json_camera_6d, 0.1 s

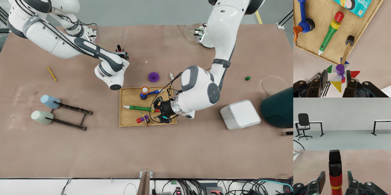R -195 -345 1018, -4 -82 58, 100 -5 -1, 43. L 42 87 742, -54 30 79, 40 92 -7, 36. Camera 933, -2 -34 -94
{"right": {"position": [-0.195, -0.345, 1.018], "rotation": [-0.037, -0.576, -0.816, 0.999, -0.051, -0.009], "gripper": 0.043}, "left": {"position": [0.042, 0.087, 0.742], "rotation": [0.745, -0.273, 0.609, 0.396, 0.915, -0.074], "gripper": 0.036}}

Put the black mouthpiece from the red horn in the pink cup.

{"right": {"position": [-0.196, -0.345, 1.019], "rotation": [-0.035, -0.575, -0.817, 0.999, -0.050, -0.007], "gripper": 0.042}, "left": {"position": [0.042, 0.087, 0.742], "rotation": [0.744, -0.273, 0.610, 0.396, 0.915, -0.075], "gripper": 0.036}}
